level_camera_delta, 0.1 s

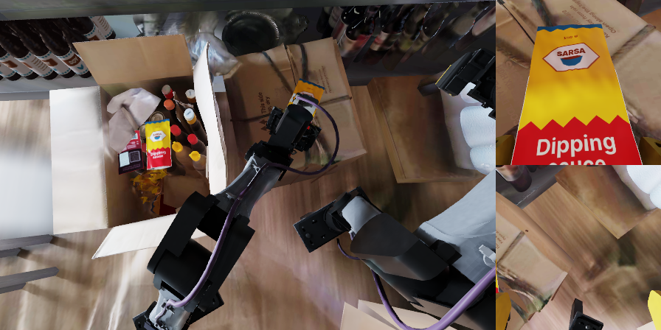R 379 386 202, 26 89 38, 81 1 -58, 93. L 126 647 277, 37 63 68, 88 0 -47, 80. Camera 1026, -1 97 23, 100 1 0

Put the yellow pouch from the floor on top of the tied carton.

R500500500 L540504529514509493489
